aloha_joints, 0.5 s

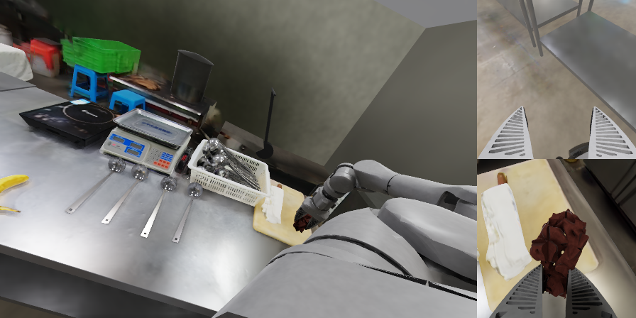R joints -158 -59 83 -83 146 -36 -43, 116 -810 112, 7 -33 -94, -98 -22 1, 45. L joints 67 0 0 -102 0 54 1, 447 231 -197, 52 1 -86, 0 -100 -1, 119. Base. Head -48 39. Camera 48 -22 636, 49 -74 -47, -65 -66 37
[1.172, -0.001, 0.006, -1.782, 0.007, 0.935, 0.011, 0.99, -2.754, -1.029, 1.444, -1.450, 2.553, -0.631, -0.759, 0.38, 0.000, 0.000, 0.000, -0.839, 0.682]

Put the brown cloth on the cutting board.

[1.172, -0.001, 0.006, -1.782, 0.007, 0.935, 0.011, 0.99, -2.674, -1.119, 1.299, -1.334, 2.488, -0.608, -0.651, 0.70, 0.000, 0.000, 0.000, -0.839, 0.682]
